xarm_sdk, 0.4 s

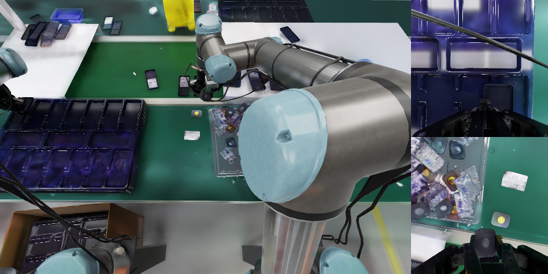R 614 -9 85, 1 1 -100, -18 98 1, 37. L 530 727 76, 0 0 -100, 0 100 0, 1. Camera 75 2 741, 46 -1 -89, 0 -100 1
right.set_servo_cartesian([614.5, -8.7, 85.3, 179.2, 0.5, -169.5])
right.set_gripper_position(358)
left.set_servo_cartesian([530.4, 726.5, 75.6, -179.8, -0.3, -179.9])
left.set_gripper_position(13)

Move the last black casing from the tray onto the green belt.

right.set_servo_cartesian([705.8, 96.1, 52.0, 179.9, -0.3, -179.2])
right.set_gripper_position(0)
left.set_servo_cartesian([552.0, 564.7, 82.4, -179.9, -0.1, -180.0])
left.set_gripper_position(4)
